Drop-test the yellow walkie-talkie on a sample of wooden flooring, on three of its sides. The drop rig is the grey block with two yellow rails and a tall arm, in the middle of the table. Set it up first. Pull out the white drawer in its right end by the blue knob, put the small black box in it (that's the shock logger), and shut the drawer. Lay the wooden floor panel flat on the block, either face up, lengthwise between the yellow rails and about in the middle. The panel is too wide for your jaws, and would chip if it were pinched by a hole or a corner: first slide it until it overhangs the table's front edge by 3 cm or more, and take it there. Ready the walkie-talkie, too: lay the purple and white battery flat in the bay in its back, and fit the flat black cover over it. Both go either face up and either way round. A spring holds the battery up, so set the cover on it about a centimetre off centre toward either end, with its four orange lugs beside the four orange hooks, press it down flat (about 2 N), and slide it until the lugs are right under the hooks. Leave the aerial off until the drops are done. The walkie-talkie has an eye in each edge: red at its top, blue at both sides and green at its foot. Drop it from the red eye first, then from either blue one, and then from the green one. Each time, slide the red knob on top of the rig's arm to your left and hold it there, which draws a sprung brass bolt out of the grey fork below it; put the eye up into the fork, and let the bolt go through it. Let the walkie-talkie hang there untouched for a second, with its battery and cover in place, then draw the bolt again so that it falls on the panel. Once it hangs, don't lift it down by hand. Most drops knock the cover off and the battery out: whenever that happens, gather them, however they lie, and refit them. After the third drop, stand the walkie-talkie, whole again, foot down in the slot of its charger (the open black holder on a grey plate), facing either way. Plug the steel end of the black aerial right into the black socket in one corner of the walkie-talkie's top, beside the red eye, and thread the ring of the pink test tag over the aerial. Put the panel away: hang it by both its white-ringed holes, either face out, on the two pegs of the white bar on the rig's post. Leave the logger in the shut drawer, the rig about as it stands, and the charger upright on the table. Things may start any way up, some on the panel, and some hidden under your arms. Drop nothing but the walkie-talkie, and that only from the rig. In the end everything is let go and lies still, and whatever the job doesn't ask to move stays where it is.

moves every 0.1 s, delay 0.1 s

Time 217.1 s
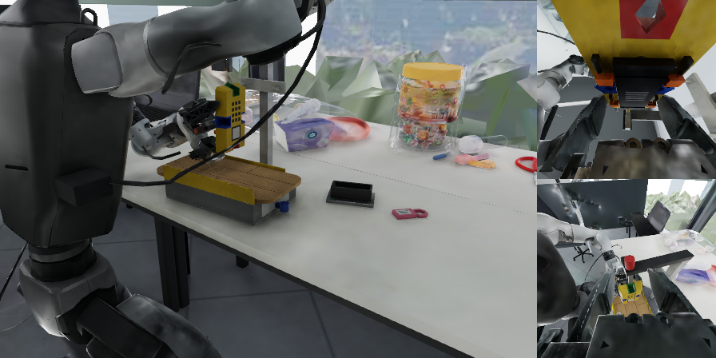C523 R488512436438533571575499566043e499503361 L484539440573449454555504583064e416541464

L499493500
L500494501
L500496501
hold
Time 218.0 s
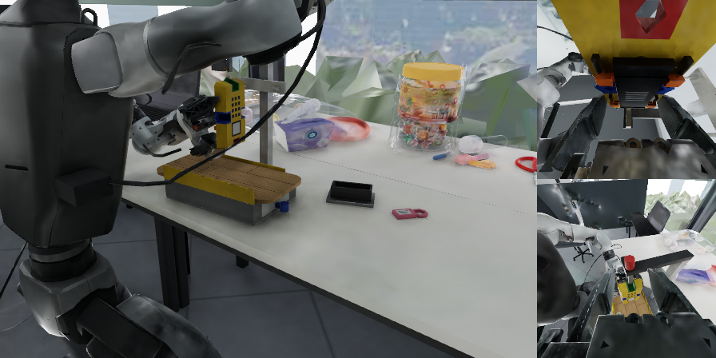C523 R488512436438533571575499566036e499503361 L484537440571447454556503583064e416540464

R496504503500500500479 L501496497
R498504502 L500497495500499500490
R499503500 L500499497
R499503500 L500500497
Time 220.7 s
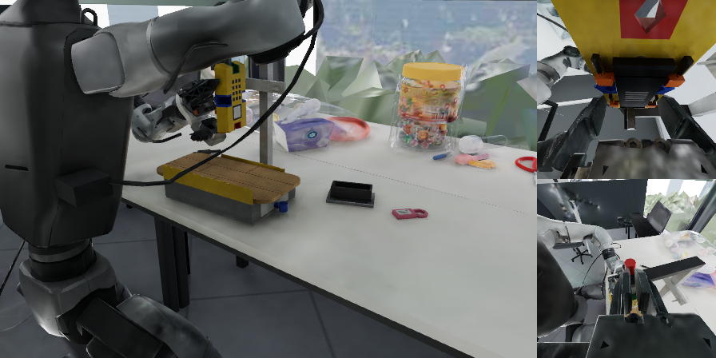C523 R483513440438533571575499566006e500503363 L484530439572447455554502584064e416535466

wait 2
R502500498
R505500496
R507500494
R508500494
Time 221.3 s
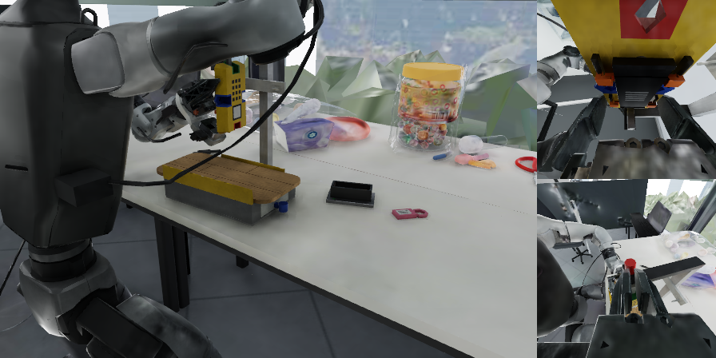C523 R483513440438533571575499566006e500503362 L484530439572447455554502584064e416535467

R509501493
R508501494
R506501496
R504501497
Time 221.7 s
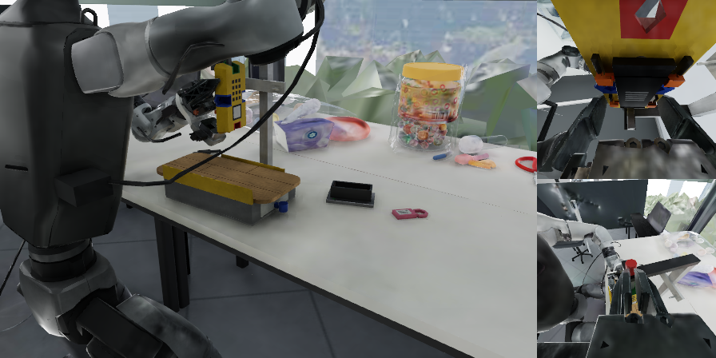C523 R485513438438533571575498566006e500503362 L484530439572447455554502584064e416535467

R504501498
R503501498
R503501498
R502501499
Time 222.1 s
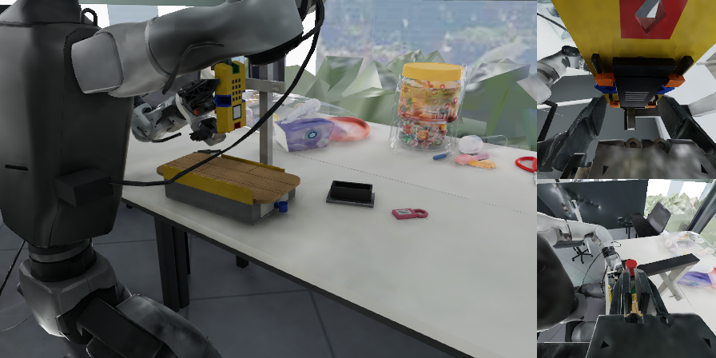C523 R486513438438533571575498566006e500503361 L484530439572447455554502584064e416535467

R502501499
R502501499
hold
hold
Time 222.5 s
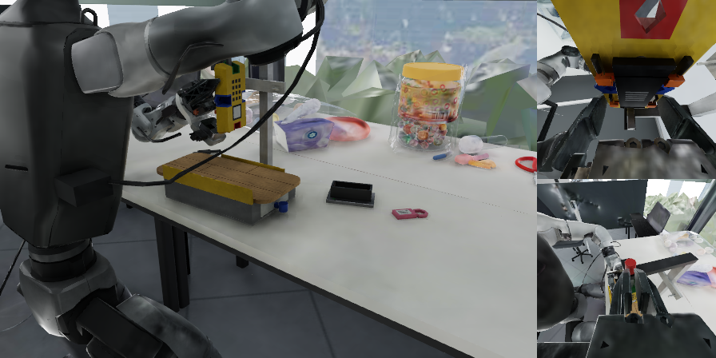C523 R486513438438533571575498566006e500503361 L484530439572447455554502584064e416535467

hold
hold
L500500500500500500522
L500501500500500500522
L500500500500499500518
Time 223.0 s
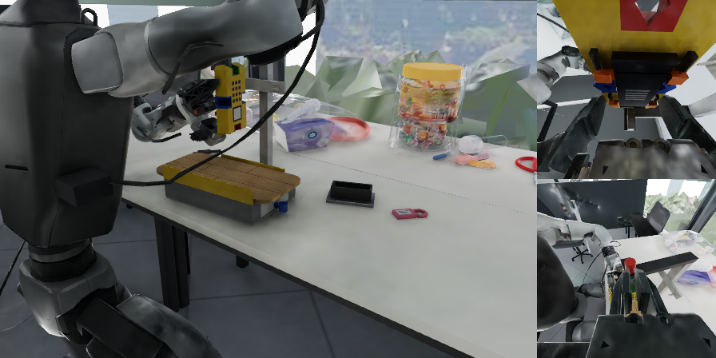C523 R486513438438533571575499566006e500503361 L485530439572447455554502584074e416535467

L499501502
L499501502
L499502501
hold
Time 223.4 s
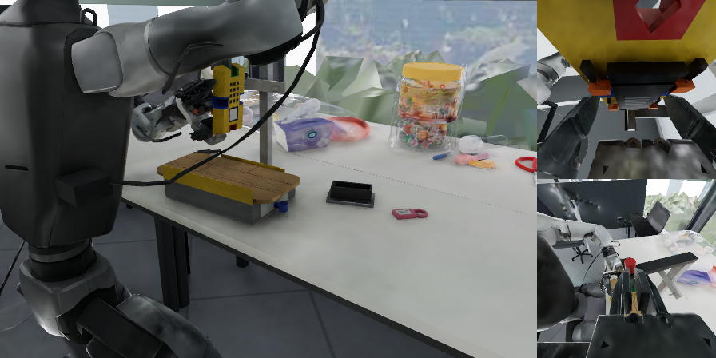C523 R486513438438533571575499566006e500503361 L485529439572447455554502584085e416535467

L489509508
L478516515
L480514515
L485508516494500501500
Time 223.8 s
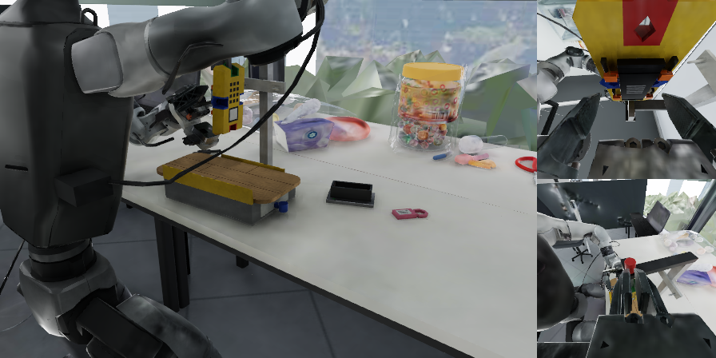C523 R486513438438533571575499566006e500503361 L480533441572447455554503584085e412536467

L487505519489500503500
L488502523482500505500
L491499522478501506500
L493497521476501507500
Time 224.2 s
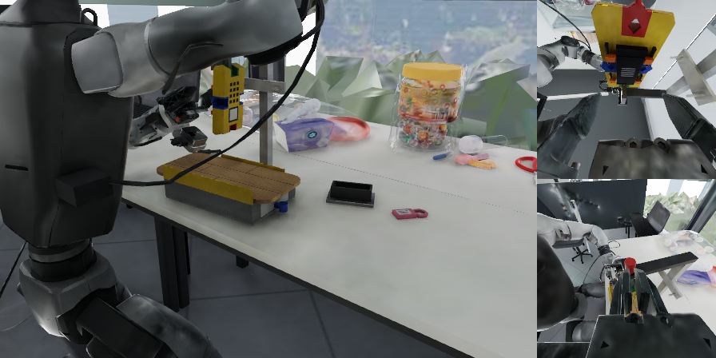C523 R486513438438533571575499566006e500503361 L475535448574445463553516583085e406537467

L493497521476501507500
L493497520476501507500
L493498519476501507500
L493499517476501507500
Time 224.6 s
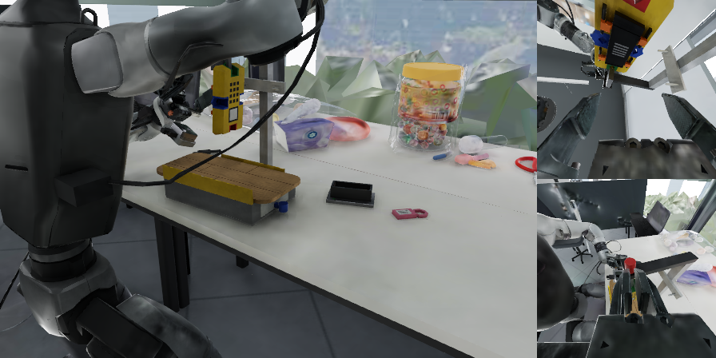C523 R486513438438533571575499566006e500503361 L472535456579443478551542575085e400536467

L493500515476501507500
L493500514475502506500
L493501513475502506500
L493502511475501506500
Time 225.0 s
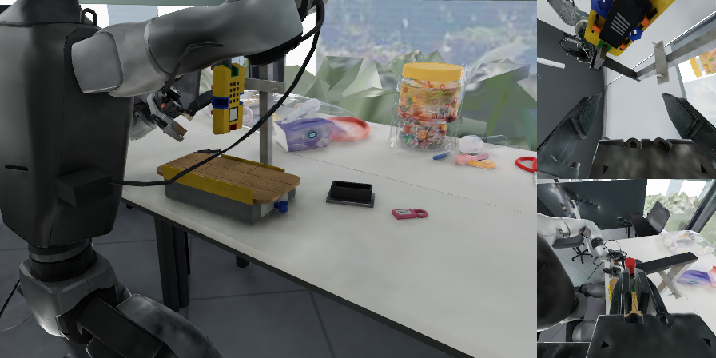C523 R486513438438533571575499566006e500503361 L469535463584446496546568557085e394533467

L493503510476501507500
L493504509476501507500
L494505508476502507500e483494496
L494506507475502507500e484495495
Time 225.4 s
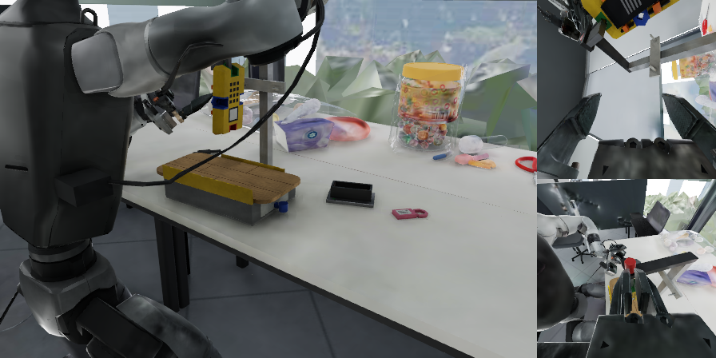C523 R486513438438533571575499566006e500503361 L467536466588453508541582540085e389531466

L493504506476502506500
L494503506476501506500
L493505505475501507500
L493507505475501507500
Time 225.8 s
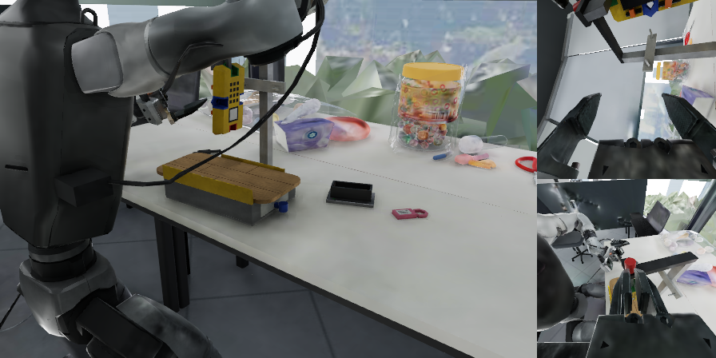C523 R486513438438533571575499566006e500503361 L464538469591463519534593516085e384528465

L493508504475502507500
L493508503475502507500
L493508503475501507500
L493508502475501507500
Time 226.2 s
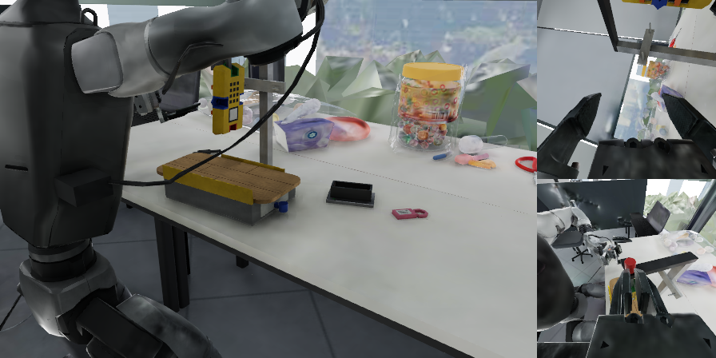C523 R486513438438533571575499566006e500503361 L461540471594477527526596490085e380522464

L494509502475501507500
R495500503 L493508501475501507500
R491500505 L493508500475501506500
R487500507 L493508500475501506500
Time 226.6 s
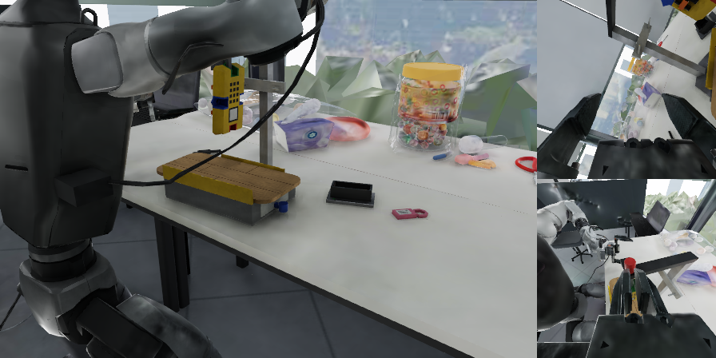C523 R486513438439533572576499565006e500503361 L459543473595494531518591463085e377517462

R486499508 L494508500475501506500
R489499506 L493508500475501506500
R493499503 L493509499475501506500
R496499501 L493510499475501507500
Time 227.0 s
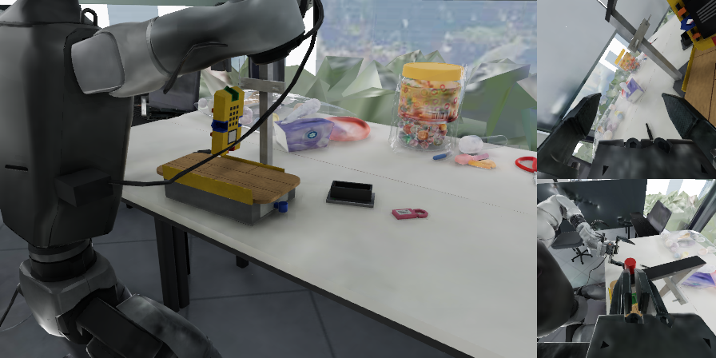C523 R483514440439534571576499565006e500503362 L456546472595510529511579439085e375513460

R496499501 L493510499476500507500
R496499501 L492511498476500507500
R497499501 L492512497476500507500
R498499501 L492513495475499507500
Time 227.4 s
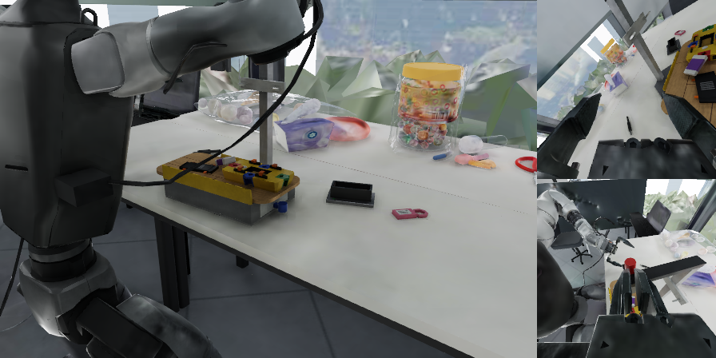C523 R483514440439534572576499565006e500503362 L454550471594527522503557418085e374509457

R498499501 L491514494475499507500
R498499500 L491514492475499507500
L492514490476500506500
L492514491477499506500
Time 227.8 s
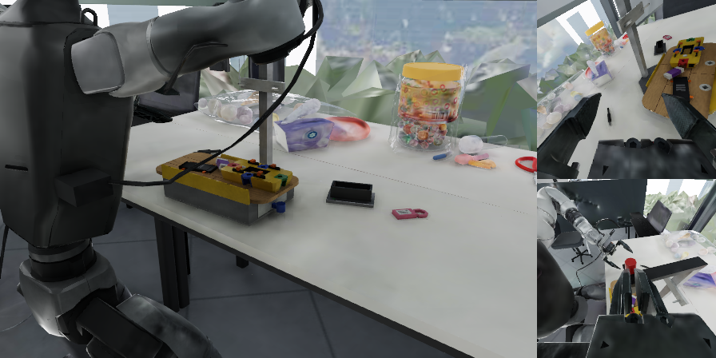C523 R482514440439534572576499565006e500503363 L451553468591538514500535406085e373508456

L493512492480499506500
L493511494484499506500
L495508497490499504500
L495507497491499503500
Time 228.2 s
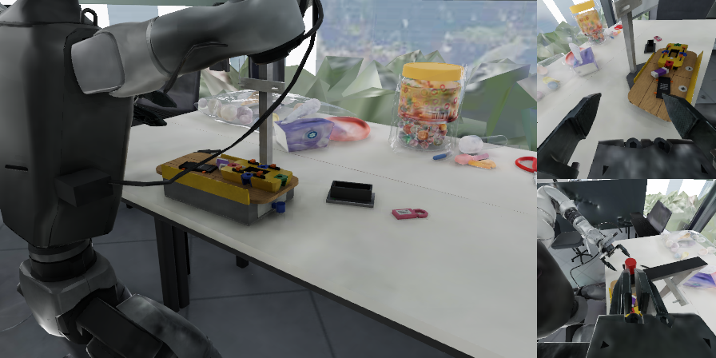C523 R482514440439534572576499565006e500503363 L450556465589546505497515401085e373507456

L495507497490499503500
L495509496488498504500
L494509497488498504500
L495507498491499503500
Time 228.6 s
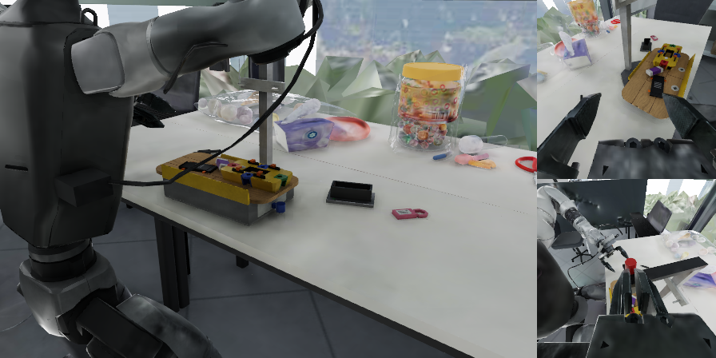C523 R482514440439534571576499565006e500503363 L449558463587549500497504400085e373507456

L497505499494499502500
L498503501497498501500
L498503501
L498502501
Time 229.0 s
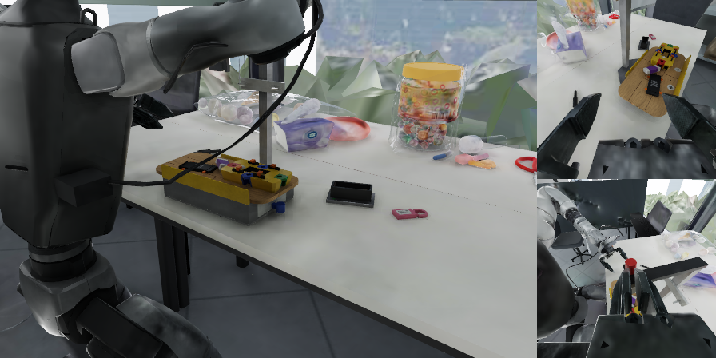C523 R482514440439533571576499566006e500503363 L448559462586550497498499400085e373507456

L498502500
L499501500
L499501501
hold
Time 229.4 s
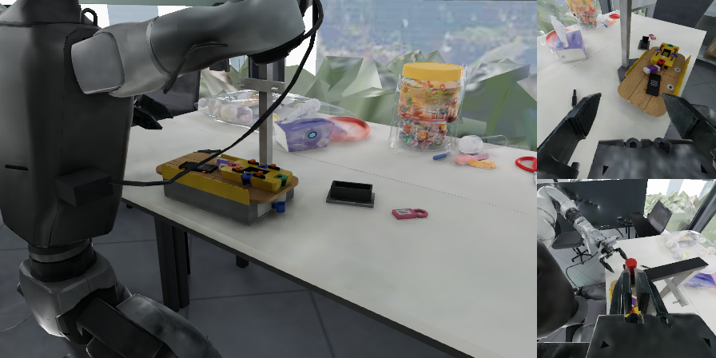C523 R482513440438533571576499566006e500503362 L448559462586550497498497400085e373507456

hold
R509498492500502500500 L507505492501505506492
R518496483500503500500 L514509484502510511492
R526507479496505498529 L517510481503511513486
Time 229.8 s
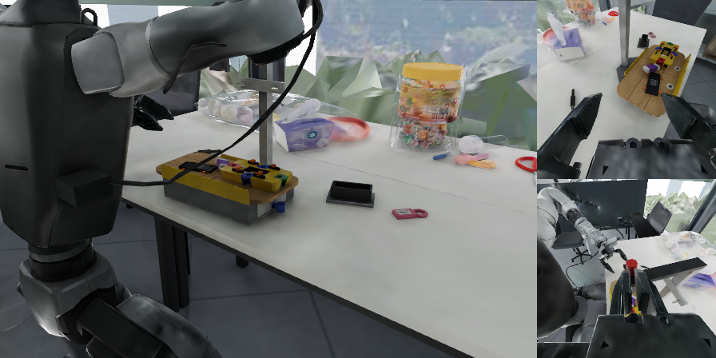C523 R483512439439533572576498565006e500503361 L449560461585553495495497400080e374508457

R530522481492508496529 L513510484503510513489
R533532482489510495517 L511510486503509512494
R524524487492507497500 L507506491502505508500
R523525487492507497531 L507506492502505507494
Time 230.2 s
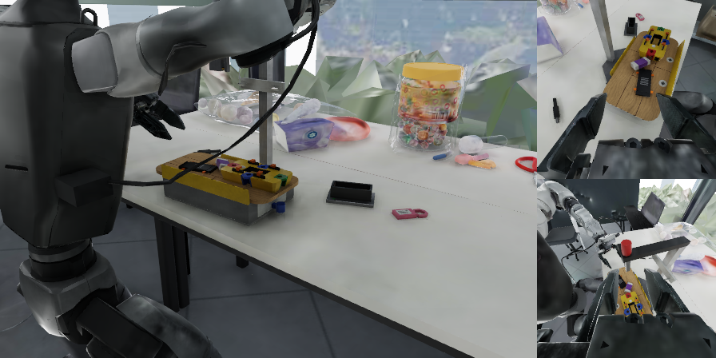C523 R491517432445539574580498560034e497503356 L454563455575564486483498401068e379512462

R526529485491508496530 L510505490502506508494
R531535482489510495517 L513506488503508509500
R524527486491508496500 L508505494503505507500
R524527486491508497520 L508505495503505507500
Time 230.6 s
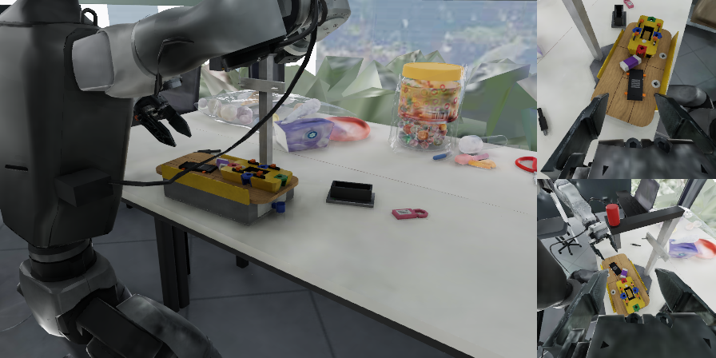C523 R499525428452547574584498555064e495503354 L457566450567571480475497403063e385514466

R527530483490509496519 L511505493503506508500
R531534481489510496510 L513505491503507509500
R524527484491508496500 L508504494503505507500
R521524485492507497500 L504502500502501504500
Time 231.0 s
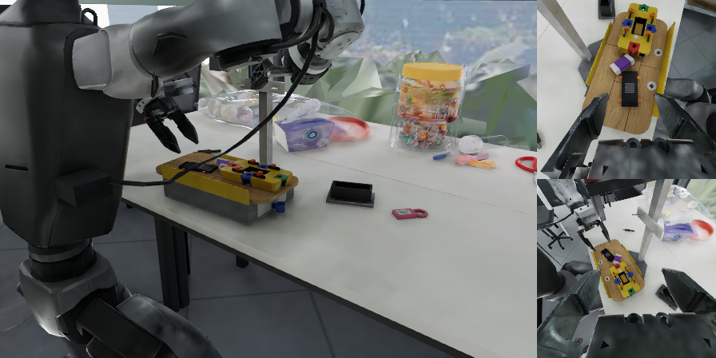C523 R506533424460555573587498548083e495504354 L461568446559578476467496406063e392516469

R519522486493506497500 L502500502
R519521486493506498500 L503498502
R516518487494506498500 L503497502
R514516489494505498500 L503497501
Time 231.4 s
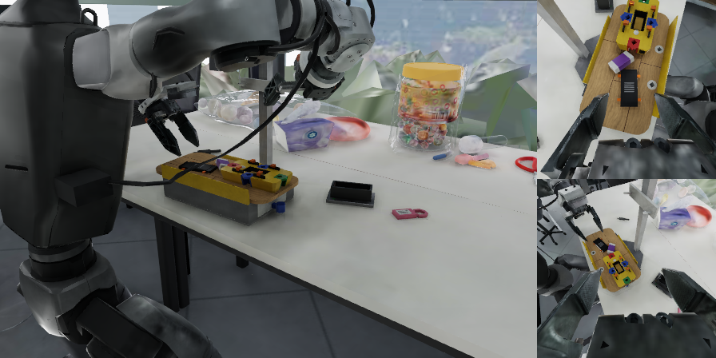C523 R511538421465560572589498545083e495504354 L461569446556579477467496406063e395516470

R512514490495505499500 L502498501
R512513490495505499500 L502498501
R510513491495505499500 L502498501
R510513491495505499500
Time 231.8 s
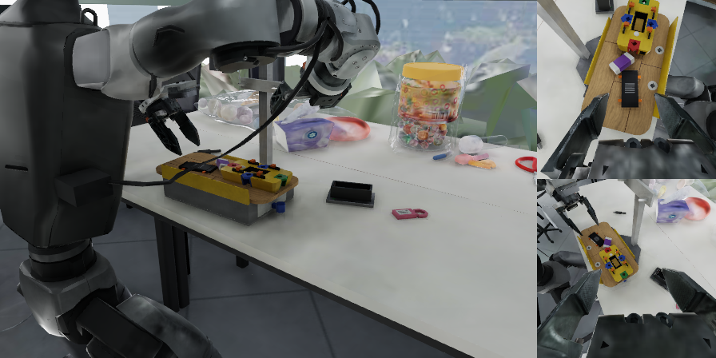C523 R514541419468562571590497543083e495504354 L461568447556579477467496406063e395516470

R509513491495504499500
R508511491495504500500
R506509492496503500500
R505507493496503500500
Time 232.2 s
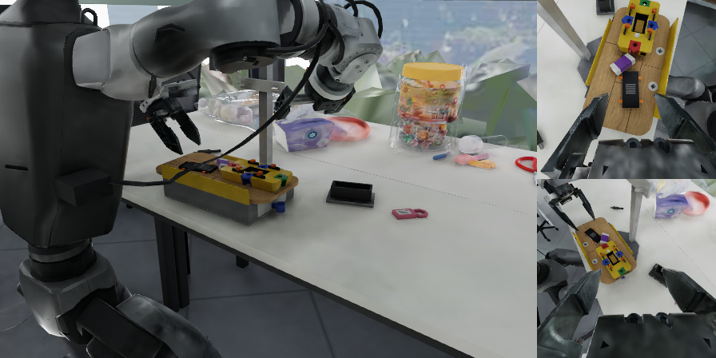C523 R515543418470564571591497541083e495504354 L461568447557579477467497406063e395516470

R504507494497503500500
R504506494497503500500
R504506494497503501500
R503505495497502501500
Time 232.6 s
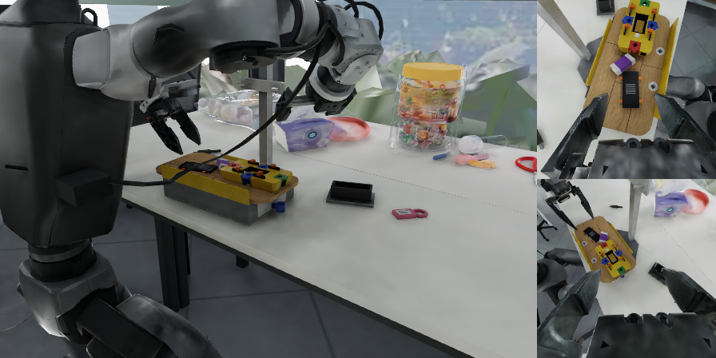C523 R516543418471564571591497540083e495504354 L461568447557579477467497406063e395516470

R503504496
R501502498
hold
hold
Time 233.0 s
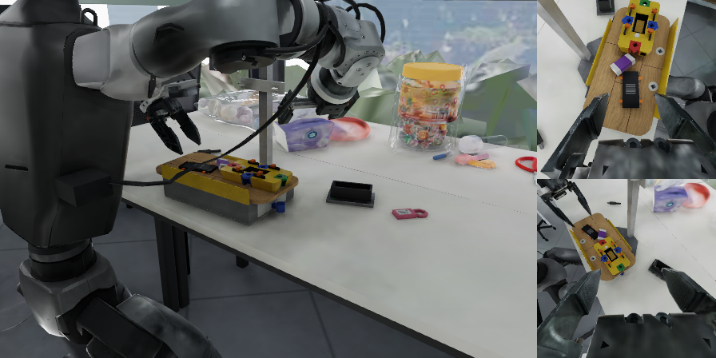C523 R517544417472566570592498539083e495504354 L461568447557579477467497406063e395516470

hold
L503507498500500500480
L506512497500499499480
L506515497501498499490
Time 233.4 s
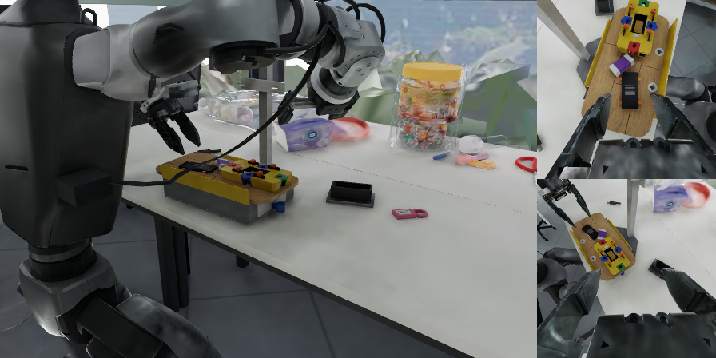C523 R517544417472566570592498539083e495504354 L462569446557579477466496406049e396517470

L505514499
L504511499
L503510501
L502509501
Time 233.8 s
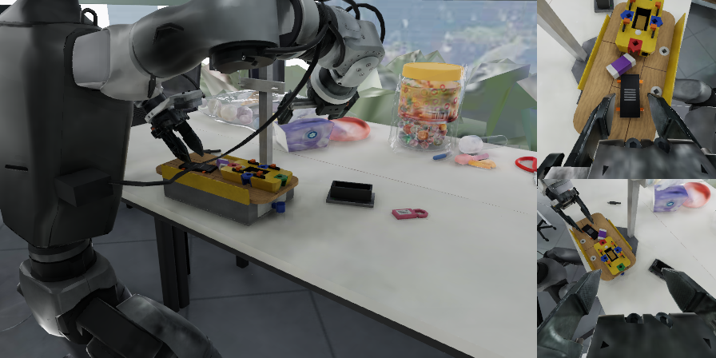C523 R517544417472566570592498539083e495504354 L465573445558579479468498405044e398521470

L501509500
L501509499
L501508499
L500505500
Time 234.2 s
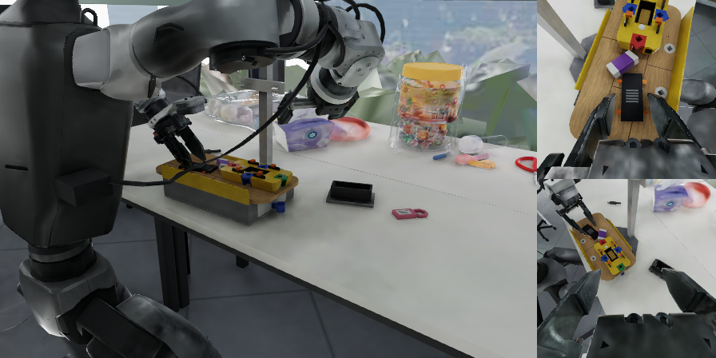C523 R517544417472566570592498539083e495504354 L465576445558579479468498405044e399522470

L499503501
L499502500
L499502500
L499502500500500501460
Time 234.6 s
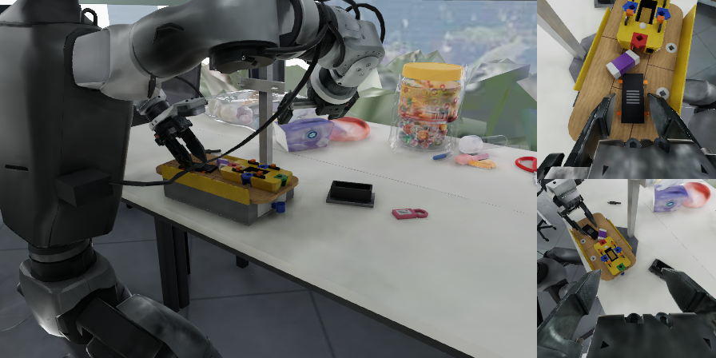C523 R517544417472566570592498539083e495504354 L466576445558579479468498405044e400523470

L499502499500500501460
L499502499500500500470
L499501499500500500470
L499501499500500500470
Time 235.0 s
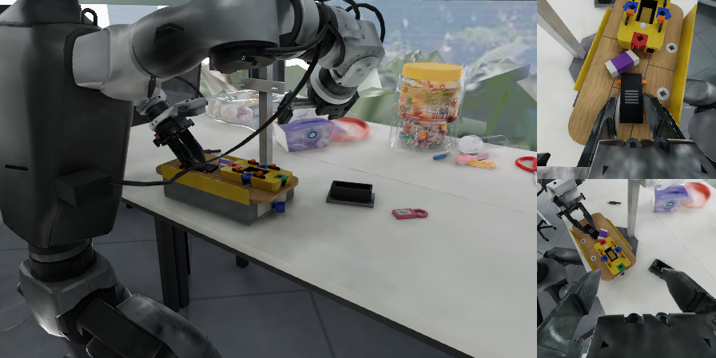C523 R517544417472566570592498539083e495504354 L466576445558579479469498405031e400523470

L498502499
L498502499
L498501499
L498501500
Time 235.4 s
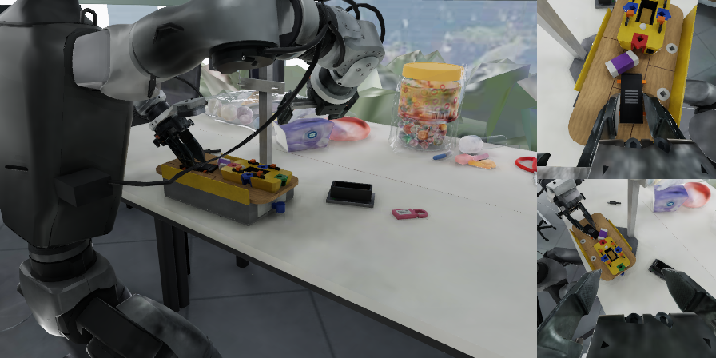C523 R517544417472566570592498539083e495504354 L466576445559578479469498405031e400523470

L498501500
L499501500
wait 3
L496500501500502501490
L493499501500504501490
L492499501500505500490
L495498501500511500490
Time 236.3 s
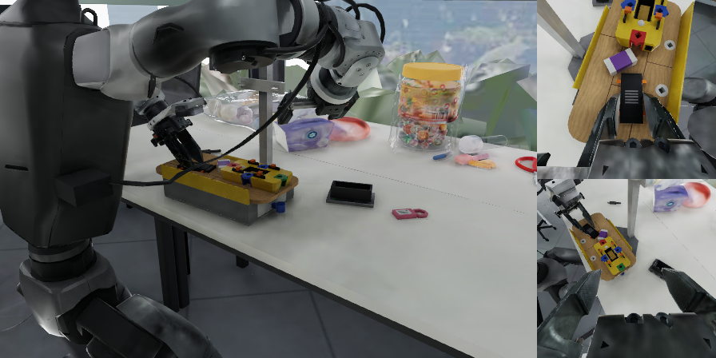C523 R517544417472566570592498539083e495504354 L464576446557579478466498406031e399522470

L497497499500517500490
L499497499500522500490
L501497499500523499490
L502497500500523498490
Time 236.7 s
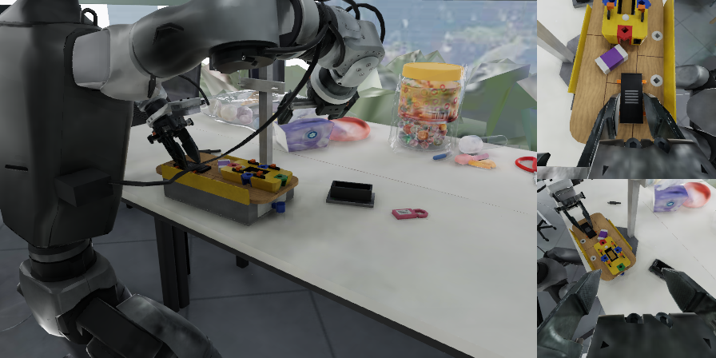C523 R517544417472566570592498539083e495504354 L462576446551579466448497414031e398521470

L502497499500523498490
L502497499501524498490
L503497499501524499490
L503499500501520499490
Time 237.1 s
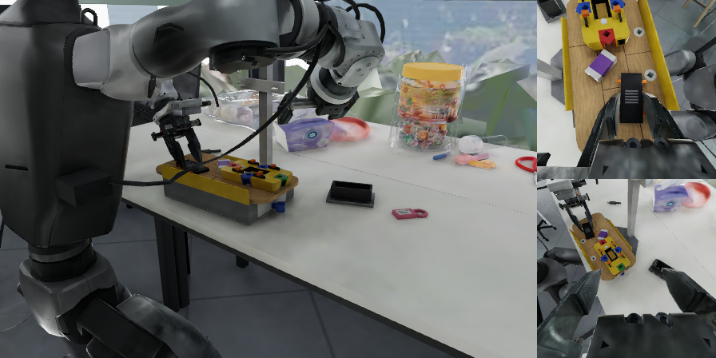C523 R517544417472566570592498539083e495504354 L462576445540579453427496432031e402521471

L502501501500516498490
L501501501500510498490
L502501500500505499490
L502500499500502499514
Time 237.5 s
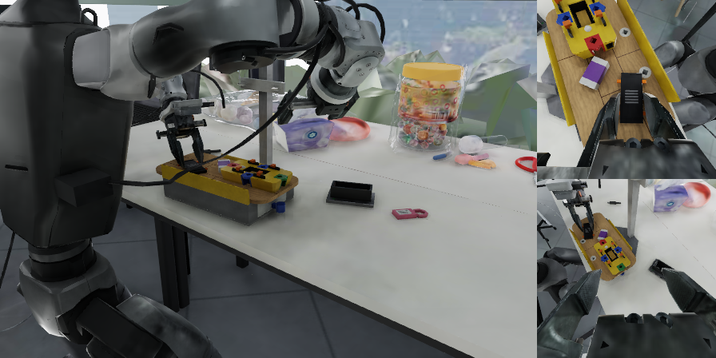C523 R517544417472566570592498539083e495504354 L462576445531579447416497446031e405522471

L502500499500501499514
L502500499500500499511
L503499501
L503499500
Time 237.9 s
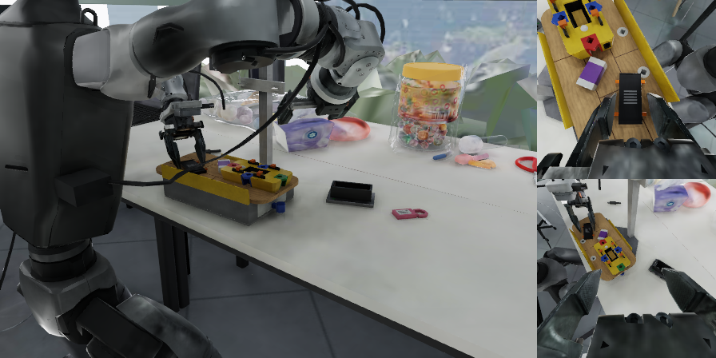C523 R517544417472566570592498539083e495504354 L462577445530579446415496447042e405523471

L503499501
L502499501
L502499501
hold
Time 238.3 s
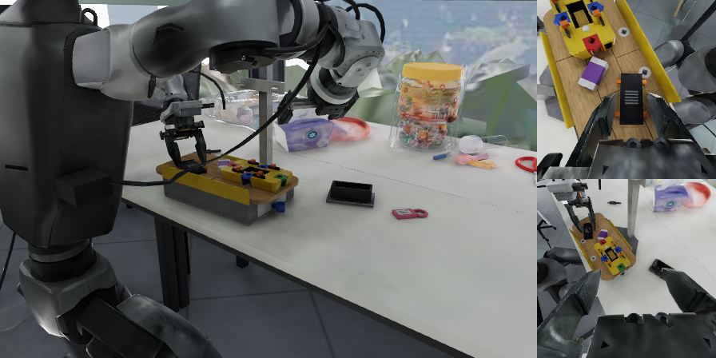C523 R517544417472566570592498539083e495504354 L462577445531579446415497447042e405523471

hold
hold
R493511506499501499496 L498487504
R486523513497502499500 L496474508
R482528515496502499500 L496467508
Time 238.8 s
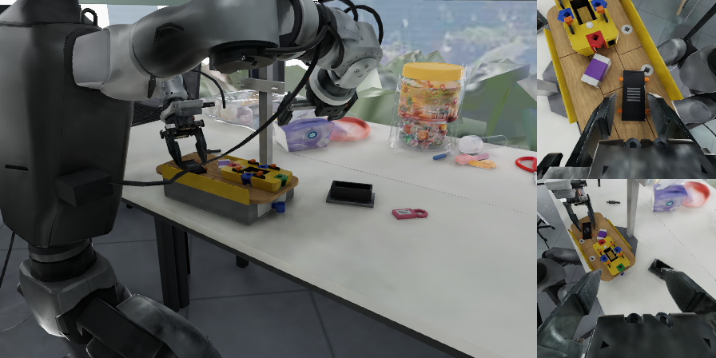C523 R516546418473567570592498538081e495504354 L462575447532580448417497445043e404522471

R480528519496502499491 L497476508498498497500
R480527522496502499492 L497488512497492496500
R481524522496502499500 L498493513497490496500
R482521524495503499490 L500496514498489495500
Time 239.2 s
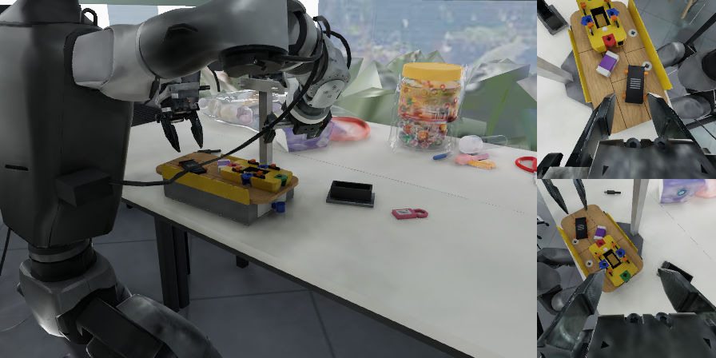C523 R509556425476570567593498537072e498506357 L460570452536579450421498439043e400518471

R482519527495504499490 L501498517498488494500
R482516528495503499494 L501499517498488494500
R487510522496503499495 L501498521498486494500
R491507516497502498495 L500499526498482493500
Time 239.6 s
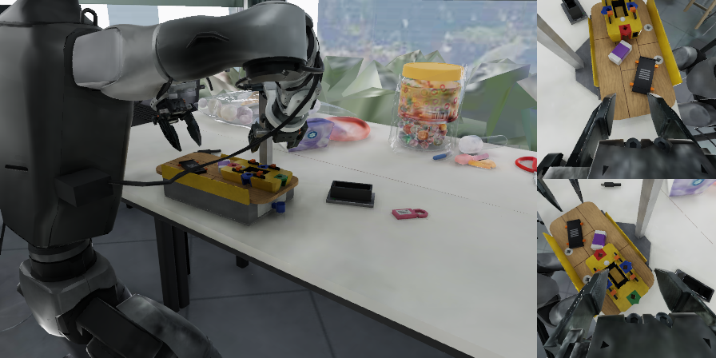C523 R502562434478574564594499534061e503509365 L459571458547576456431500427043e395519470

R492505514498502498493 L500500529497480492500
R492504515498501498495 L501500530497480492500
R491503515498501499494 L501498531498480492500
R492504515 L500498532498480492500
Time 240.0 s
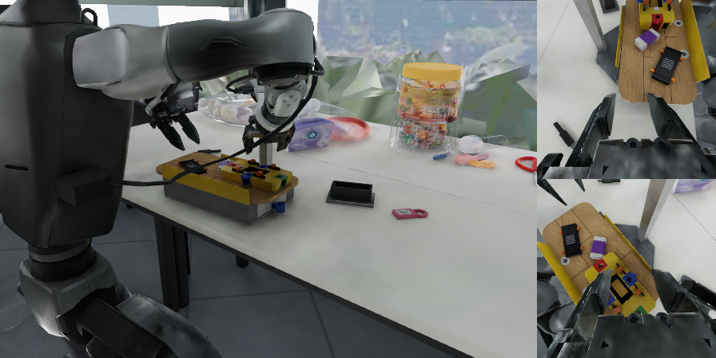C523 R498565439480577561595499532053e505511371 L458574468561572467452501412043e391520469

R492504514499502498500 L500499531498480492500
R491504514498502498500 L501499532498479491500
R489503514498502498500 L500499533499479492500
R489503514498502498500 L500498534499479492500
